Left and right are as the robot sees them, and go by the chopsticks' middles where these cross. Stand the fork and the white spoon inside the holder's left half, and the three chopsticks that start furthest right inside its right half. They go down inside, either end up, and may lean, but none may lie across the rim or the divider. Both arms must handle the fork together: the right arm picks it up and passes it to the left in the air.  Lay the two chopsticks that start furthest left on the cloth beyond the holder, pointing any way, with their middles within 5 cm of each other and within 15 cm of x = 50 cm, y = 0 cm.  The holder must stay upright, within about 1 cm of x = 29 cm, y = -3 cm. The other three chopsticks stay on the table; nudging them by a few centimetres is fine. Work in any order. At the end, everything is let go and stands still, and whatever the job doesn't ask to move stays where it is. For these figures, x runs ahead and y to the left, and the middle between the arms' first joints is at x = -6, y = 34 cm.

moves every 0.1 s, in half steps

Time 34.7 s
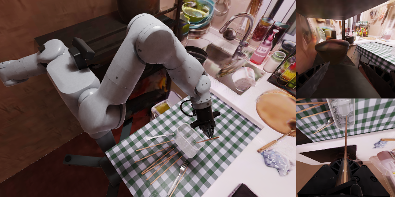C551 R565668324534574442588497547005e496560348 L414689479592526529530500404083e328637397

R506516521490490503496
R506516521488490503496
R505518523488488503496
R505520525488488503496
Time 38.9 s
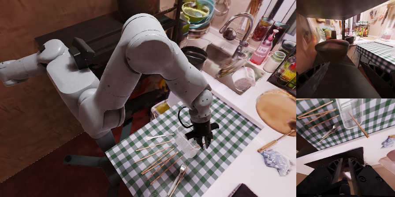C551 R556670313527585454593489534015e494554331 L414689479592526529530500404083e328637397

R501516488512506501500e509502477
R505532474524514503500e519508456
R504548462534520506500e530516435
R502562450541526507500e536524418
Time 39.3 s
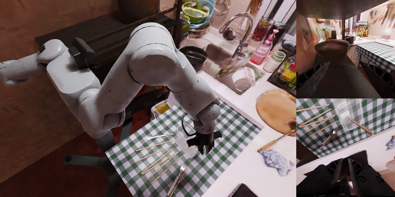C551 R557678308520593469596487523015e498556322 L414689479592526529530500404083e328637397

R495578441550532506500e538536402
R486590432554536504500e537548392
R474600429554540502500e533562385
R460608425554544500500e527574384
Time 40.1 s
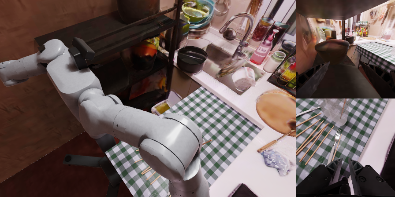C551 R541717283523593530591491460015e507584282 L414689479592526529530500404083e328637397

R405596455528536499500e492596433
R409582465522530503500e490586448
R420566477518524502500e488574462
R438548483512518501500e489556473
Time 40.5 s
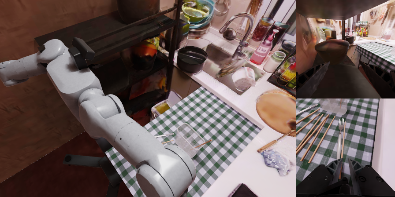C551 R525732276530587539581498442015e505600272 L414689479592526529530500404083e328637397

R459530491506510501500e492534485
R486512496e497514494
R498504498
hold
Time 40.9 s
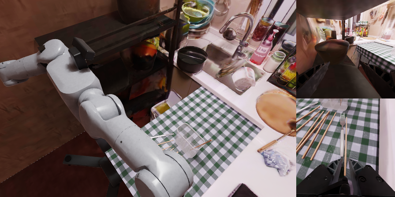C551 R522734276531587540580499440015e504604270 L414689479592526529530500404083e328637397

hold
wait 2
R500512498
R500524498
R498530500500502502500
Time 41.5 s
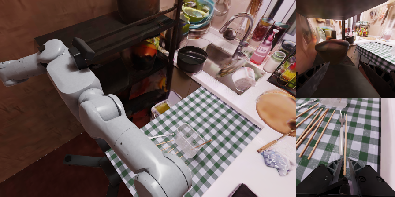C551 R522737275531587539579499439015e504606269 L414689479592526529530500404083e328637397

R500526502
R502514504500502500485
R502504504500500500485
hold
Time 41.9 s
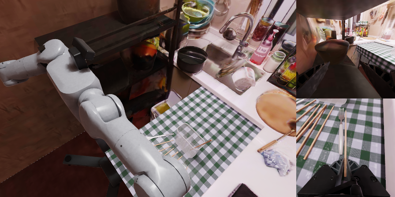C551 R522740275531587539579499439005e503608269 L414689479592526529530500404083e328637397

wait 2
R502482502
R500464500
R500440496
R499426494
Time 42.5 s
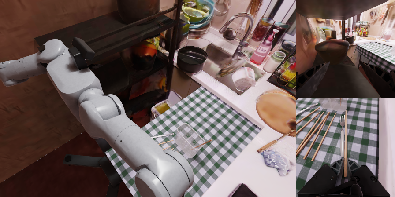C551 R522732276531587539579500439005e504602271 L414689479592526529530500404083e328637397

R501452494
R501482494
R498498498
hold
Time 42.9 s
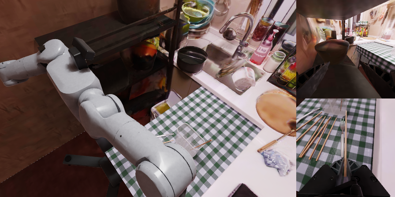C551 R522727275531587539579500439005e505595274 L414689479592526529530500404083e328637397

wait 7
R504454504488490501496
R509408511476482501496
R524382515470478499496
R526380517468476500496
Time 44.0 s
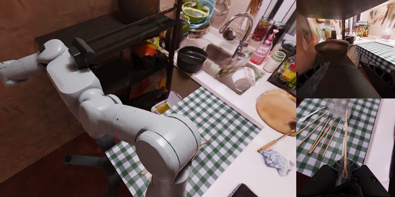C551 R523711277524593527586492449005e504578285 L414689479592526529530500404083e328637397

R526382519468474500496
R526382521470474499496
R528384521468474498496
R531386524468474500496
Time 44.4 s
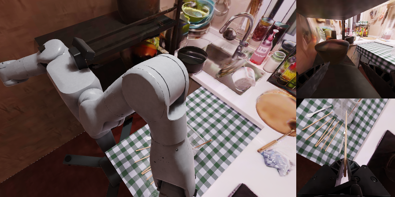C551 R527688281520598510593484468005e497558308 L414689479592526529530500404083e328637397

R542392533468474500496
R554398538468474498496
R566416552468474498496
R578430559468474500496
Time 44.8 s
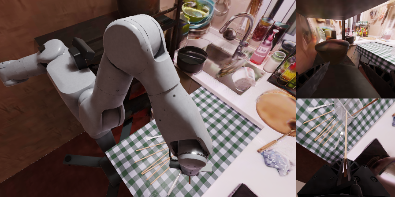C551 R538670289518598491597481488005e487550330 L414689479592526529530500404083e328637397

R557456545478480501496
R537476526486488498496
R520488518490492499496
R522488519492492501496
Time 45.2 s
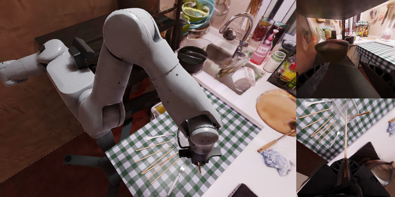C551 R545664295519597483598480498005e485551339 L414689479592526529530500404083e328637397

R522486519492492501496
R524486519490492499496
R520488518490492501496
R513492512494494501496
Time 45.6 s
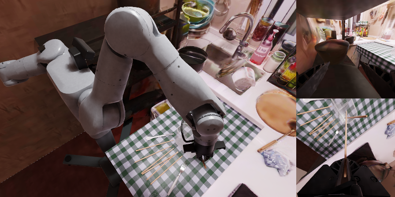C551 R549662298520595478598480504005e484552344 L414689479592526529530500404083e328637397

R515492512494494499496
R518490516492492501496
R522488519490490501496
R522488519488492501496
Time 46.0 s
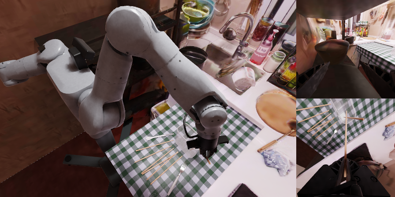C551 R552660301521594473598481510005e484553347 L414689479592526529530500404083e328637397

R522488519488492501496
R520490516490490501496
R518492516488488501496
R520492518484488500496
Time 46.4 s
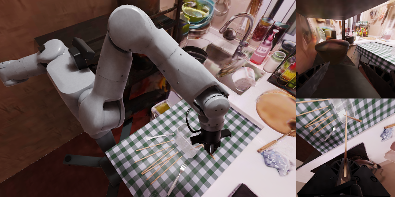C551 R556657304522591466597483518005e484555352 L414689479592526529530500404083e328637397

R522490519482486502496
R517492514486488502496
R512502518488490501496
R509510523486488500496e501506512
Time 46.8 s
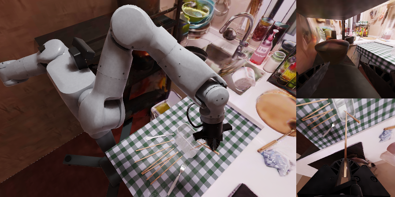C551 R559657307525587458595486527005e483558357 L414689479592526529530500404083e328637397

R511514527486486502496e501508512
R511514529488488503496
R508510521490492501496
R506510521490492501496
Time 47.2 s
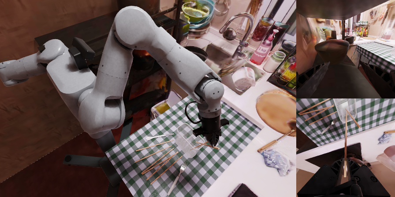C551 R561659311527584452593490534005e484560360 L414689479592526529530500404083e328637397

R507512523488490501496e504504504
R509516527488488501496e504504502
R506518531490488501496
R505514523490490501496
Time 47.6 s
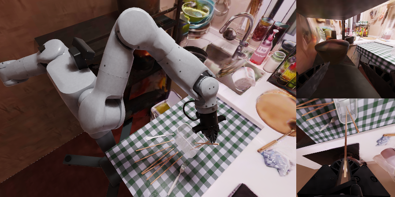C551 R563661316530579447591493541005e484562362 L414689479592526529530500404083e328637397

R505514525488490501496e507506505
R507514525488490501496e510504499
R503520530492490503496
R503518527490490503496
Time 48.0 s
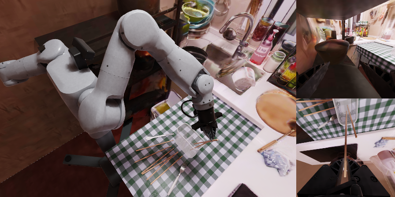C551 R564664320533575443588497548005e485563364 L414689479592526529530500404083e328637397

R505518527488490503496
R505518527488490503496e514510502
R503518527488490501496e515506496
R499522526490490501496
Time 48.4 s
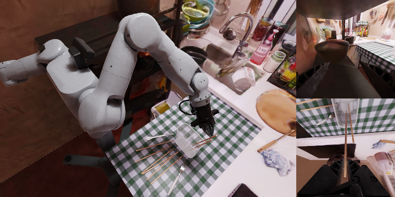C551 R565667325537570438585502553005e487566366 L414689479592526529530500404083e328637397

R499520526490490503496
R501520526488490503496e513514506
R504514521492492501496e517506494
R497524512
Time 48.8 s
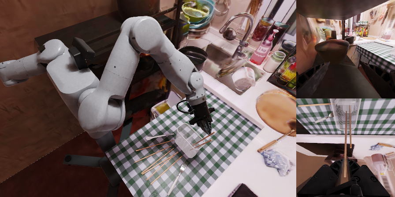C551 R565670329540566436581507558005e489569367 L414689479592526529530500404083e328637397

R498528504
R498532504
R498532504e527510489
R496532504e528510485
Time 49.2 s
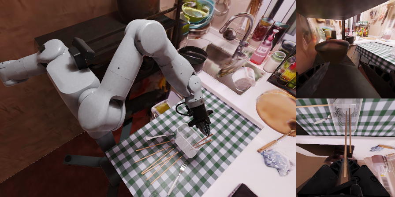C551 R565675330540565436581507558005e492571367 L414689479592526529530500404083e328637397

R496536504
R498526504
R498526504
R498528504
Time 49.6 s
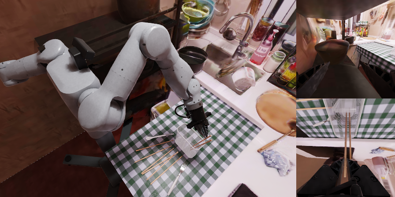C551 R564681330540566436581507558005e496574367 L414689479592526529530500404083e328637397

R496532504
R498532504
R498534504e521518496
R496534504e521518494
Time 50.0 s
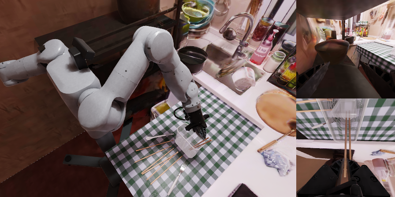C551 R564686330540566436581507558005e498577367 L414689479592526529530500404083e328637397

R496526504
R498512504500500500514
R500504504500500500512
R500502502500500500508
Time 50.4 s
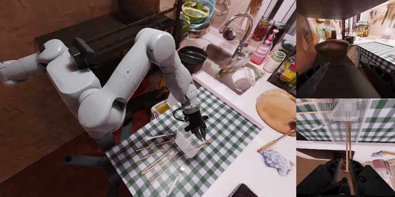C551 R563689330540565436582507557015e500579367 L414689479592526529530500404083e328637397

hold
hold
hold
R490484519
R480468534
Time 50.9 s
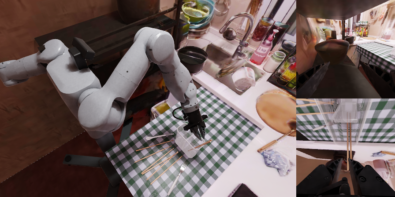C551 R562687332539566435582507557015e498576366 L414689479592526529530500404083e328637397

R479448506514510498500
R480438467527520495500
R484430430531526494500
R486432414531528494500
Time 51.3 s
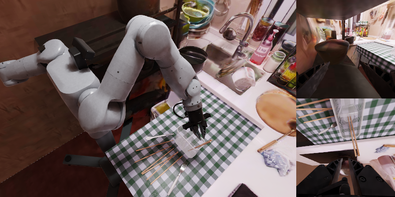C551 R558675324533575442589497546015e493563356 L414689479592526529530500404083e328637397

R485434406531528492500
R485436406531528492500
R490462445519518496500
R496488483508506499500
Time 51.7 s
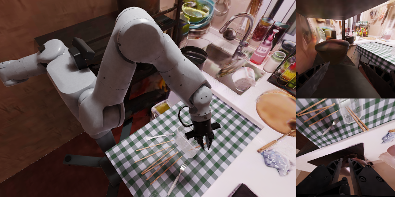C551 R555665310528582450594487531015e488553340 L414689479592526529530500404083e328637397

hold
hold
hold
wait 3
R500508500502500500500e504502498
